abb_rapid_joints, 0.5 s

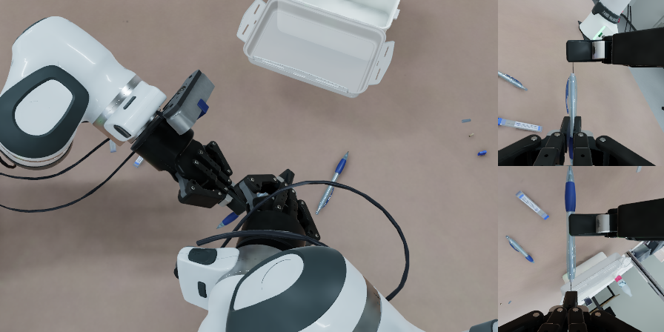R joints 48 17 36 -126 -72 104 -5, 275 -59 180, 84 -19 -51, 47 73 50, 1. L joints 28 70 -71 -135 11 162 51, 262 5 122, -46 -73 -50, -85 19 50, 8. Camera 0 -3 799, 43 -1 -90, 0 -100 1
T_ROB_R: MoveAbsJ [48.1,17.4,35.9,-125.7,-72.0,104.0,-5.0], vmax, fine, tool0;
T_ROB_R: g_MoveTo 0.7;
T_ROB_L: MoveAbsJ [28.2,69.9,-71.0,-134.6,10.7,162.1,51.1], vmax, fine, tool0;
T_ROB_L: g_MoveTo 8.0;

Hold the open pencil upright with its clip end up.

T_ROB_R: MoveAbsJ [48.5,18.9,35.8,-124.6,-72.5,103.4,-4.5], vmax, fine, tool0;
T_ROB_R: g_MoveTo 0.3;
T_ROB_L: g_MoveTo 5.5;
